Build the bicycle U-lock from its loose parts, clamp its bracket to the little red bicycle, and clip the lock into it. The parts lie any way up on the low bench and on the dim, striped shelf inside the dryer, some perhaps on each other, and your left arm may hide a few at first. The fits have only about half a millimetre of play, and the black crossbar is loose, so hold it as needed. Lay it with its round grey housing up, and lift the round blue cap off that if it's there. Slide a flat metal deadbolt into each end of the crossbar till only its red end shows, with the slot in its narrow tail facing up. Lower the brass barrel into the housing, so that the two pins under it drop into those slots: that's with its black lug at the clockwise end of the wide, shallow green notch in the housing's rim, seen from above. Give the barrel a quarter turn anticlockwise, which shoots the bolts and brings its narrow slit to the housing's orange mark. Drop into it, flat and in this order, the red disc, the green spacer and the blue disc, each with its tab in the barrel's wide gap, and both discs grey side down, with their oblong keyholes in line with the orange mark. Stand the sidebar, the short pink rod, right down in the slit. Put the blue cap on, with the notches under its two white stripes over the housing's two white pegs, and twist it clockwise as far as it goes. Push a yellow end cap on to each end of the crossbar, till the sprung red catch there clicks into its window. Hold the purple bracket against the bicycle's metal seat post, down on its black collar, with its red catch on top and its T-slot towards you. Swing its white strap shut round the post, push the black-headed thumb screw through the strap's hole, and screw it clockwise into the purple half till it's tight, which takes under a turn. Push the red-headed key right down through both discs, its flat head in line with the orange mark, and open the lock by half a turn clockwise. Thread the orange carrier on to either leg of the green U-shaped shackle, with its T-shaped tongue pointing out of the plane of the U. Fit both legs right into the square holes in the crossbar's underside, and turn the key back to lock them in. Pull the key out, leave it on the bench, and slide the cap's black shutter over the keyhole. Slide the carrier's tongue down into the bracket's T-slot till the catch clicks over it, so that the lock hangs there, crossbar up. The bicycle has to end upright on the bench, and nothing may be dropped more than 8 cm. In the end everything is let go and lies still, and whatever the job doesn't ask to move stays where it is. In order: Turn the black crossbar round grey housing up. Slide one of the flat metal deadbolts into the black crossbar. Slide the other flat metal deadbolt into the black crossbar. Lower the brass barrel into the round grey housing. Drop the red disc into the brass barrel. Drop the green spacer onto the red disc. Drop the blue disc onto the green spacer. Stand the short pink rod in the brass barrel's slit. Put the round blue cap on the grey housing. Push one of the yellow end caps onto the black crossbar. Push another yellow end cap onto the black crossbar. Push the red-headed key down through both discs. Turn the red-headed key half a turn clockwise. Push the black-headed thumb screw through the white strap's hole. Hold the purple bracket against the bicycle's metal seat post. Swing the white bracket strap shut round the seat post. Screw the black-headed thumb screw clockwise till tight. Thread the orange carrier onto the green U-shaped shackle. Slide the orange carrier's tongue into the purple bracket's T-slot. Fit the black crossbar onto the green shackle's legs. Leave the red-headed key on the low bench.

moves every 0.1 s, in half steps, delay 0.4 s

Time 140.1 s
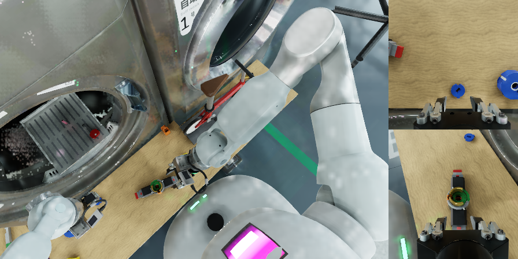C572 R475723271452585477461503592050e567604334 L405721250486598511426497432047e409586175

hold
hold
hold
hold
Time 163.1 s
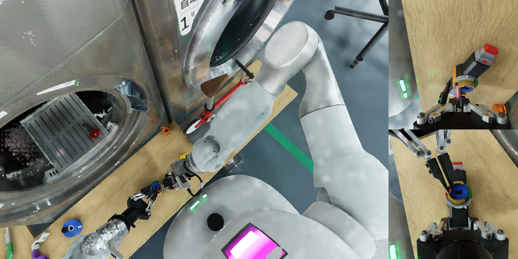C572 R472734269452585477461503592036e560612334 L464718260543569558422497562007e408598162

R502502504 L498504496
R502502504 L498504496
R499502504
R499500504
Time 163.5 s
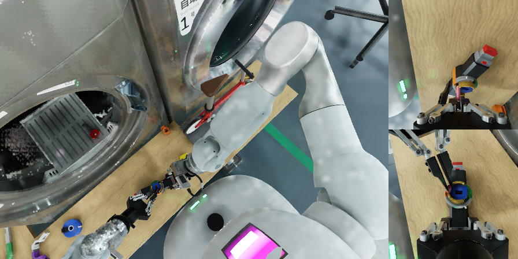C572 R472735269452585477461503592036e560612334 L464718259543570557422497562007e408598162

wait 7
L500500497504502495494
L500500497507500492494
L501500498509498489494
L503496503511500488494
R504500490 L502494504512500489494
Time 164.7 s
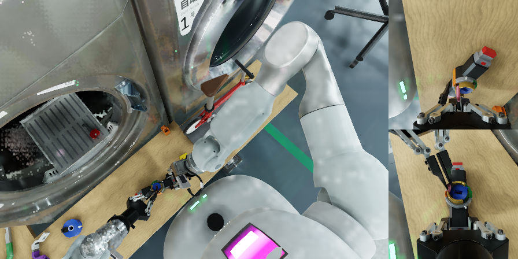C572 R472735269452585477461503592036e560612334 L464718259543569557422497562007e408598162

R502500491 L502492507512498489494
R502500491 L505490507512498489494
R502500491 L503490508512500489494
R502500491 L503490505512500489494
